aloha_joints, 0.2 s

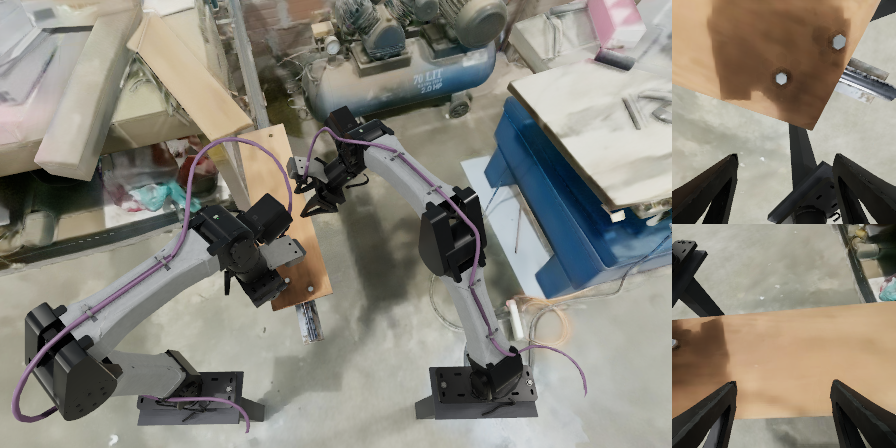R joints 31 137 127 -64 -50 -62, 375 66 872, -24 75 -62, 97 23 -10, 62. L joints -42 81 70 -74 1 12, 183 138 879, 4 -6 -100, -82 -57 0, 63. Camera -90 -15 1625, 47 1 -88, -2 -100 -2
[-0.739, 1.422, 1.218, -1.291, 0.019, 0.217, 0.70, 0.538, 2.391, 2.217, -1.115, -0.869, -1.083, 0.69]

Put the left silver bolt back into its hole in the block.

[-0.719, 1.364, 1.186, -1.200, 0.050, 0.243, 0.70, 0.526, 2.348, 2.245, -1.129, -0.939, -1.118, 0.70]
